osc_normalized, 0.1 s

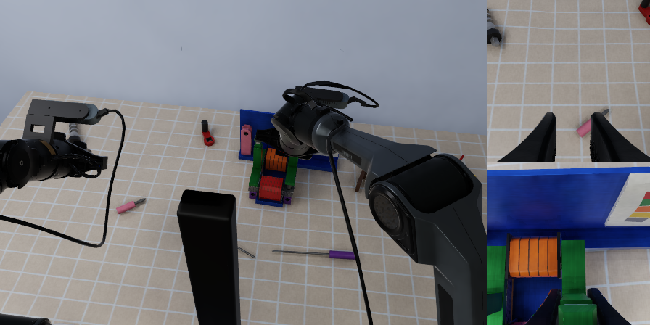R 446 -57 113, 52 -1 -86, -4 -100 -1, 16. L 287 298 208, 72 2 -69, 2 -100 -1, 19. Camera -191 -49 766, 67 10 -74, 15 -99 0

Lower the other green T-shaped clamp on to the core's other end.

[0.000, -0.001, -0.026, 0.000, 0.000, 0.000, 1.00, 0.001, 0.000, 0.002, 0.000, 0.000, 0.000, 0.59]
